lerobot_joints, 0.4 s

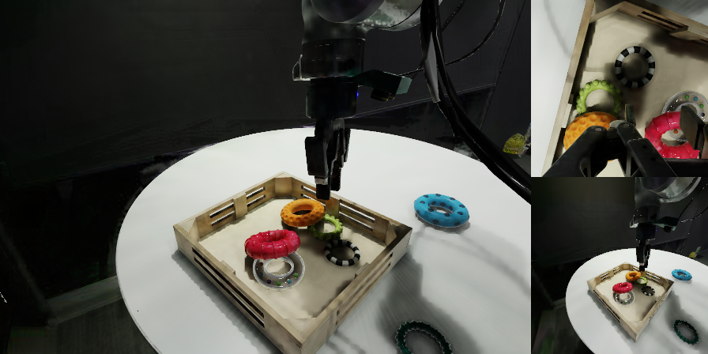R joints 30 30 -12 -92 16 111 -16, 589 262 122, -20 11 -97, -47 86 20, 47. Camera 281 549 376, 77 -42 -49, -50 -86 -4
{"j1.pos": 30.3, "j2.pos": 29.6, "j3.pos": -12.0, "j4.pos": -91.7, "j5.pos": 15.9, "j6.pos": 110.8, "j7.pos": -16.3, "grip.pos": 53}

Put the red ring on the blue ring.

{"j1.pos": 30.0, "j2.pos": 40.5, "j3.pos": -9.7, "j4.pos": -73.0, "j5.pos": 17.0, "j6.pos": 100.0, "j7.pos": -15.0, "grip.pos": 53}
